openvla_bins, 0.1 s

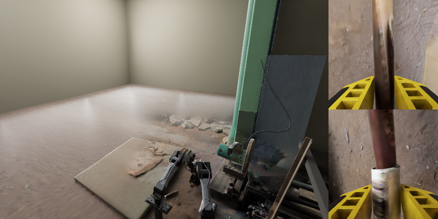R 274 709 1643, -21 78 59, 85 44 -29, 35. L 340 654 1803, 55 71 43, 81 -34 -47, 25. Camera 1262, 0 -95 -31

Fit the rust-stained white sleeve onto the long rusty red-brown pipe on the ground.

128 128 128 129 128 128 56 128 128 128 128 127 129 30
